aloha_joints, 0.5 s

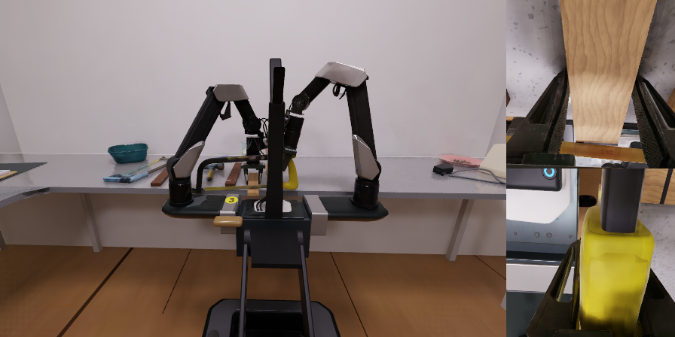R joints 70 103 -58 32 -1 -22, 96 -50 112, -1 21 -98, 100 3 -1, 25. L joints -54 122 -63 29 2 -57, 178 73 16, -7 -1 -100, 3 -100 1, 45. Camera -787 40 389, 95 3 -31, 4 -100 0
[-0.947, 2.123, -1.096, 0.514, 0.039, -0.993, 0.51, 1.215, 1.792, -1.010, 0.552, -0.024, -0.380, 0.28]

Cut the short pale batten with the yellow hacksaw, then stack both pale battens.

[-0.947, 2.123, -1.096, 0.514, 0.039, -0.994, 0.00, 1.113, 1.627, -0.810, 0.507, 0.007, -0.484, 0.20]
